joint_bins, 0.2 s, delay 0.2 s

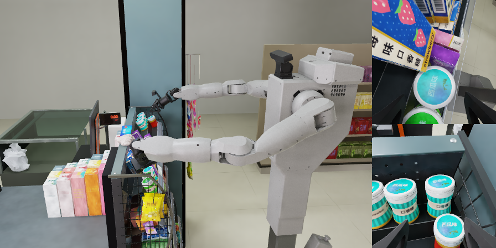R joints -50 -73 52 70 -79 -31 -7, 732 -705 152, 79 -22 -57, -21 -97 9, 61. L joints 73 21 -67 -40 20 35 86, 780 75 102, -15 -64 -76, -90 -23 37, 65. Torso joints -63. Base. Camera 762 1517 846, -11 -93 -34, -99 12 0

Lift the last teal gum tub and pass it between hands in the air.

142 111 130 163 111 148 111 174 129 127 117 128 142 126 119 117 128 128 128 128
